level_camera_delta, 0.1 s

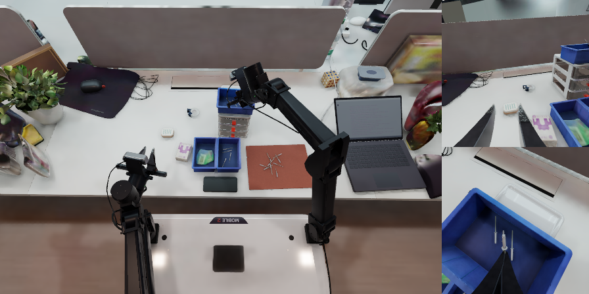R 78 721 625, -31 77 56, 87 0 49, 1. L -249 744 401, 17 -2 98, 98 4 -17, 22. Camera 937, 0 87 49, 100 0 0

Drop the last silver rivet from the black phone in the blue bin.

R500500499499499500513 L500500500500500500499
